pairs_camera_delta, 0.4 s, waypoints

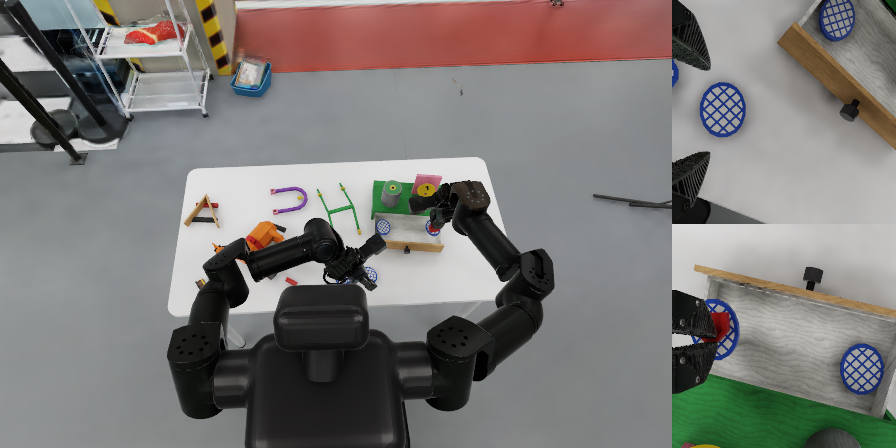R 337 -3 1350, -3 36 93, -16 -92 35, 4. L 101 166 1304, 34 24 91, 53 75 -39, 75. Camera 1280, 0 -47 -88

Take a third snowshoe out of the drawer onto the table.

R: position x=+1 y=-6 z=-12 rotation rx=+0.2 ry=+0.0 rz=+0.2 grip=-4 | L: position x=+0 y=+0 z=+0 rotation rx=+0.1 ry=-0.1 rz=-0.1 grip=+1
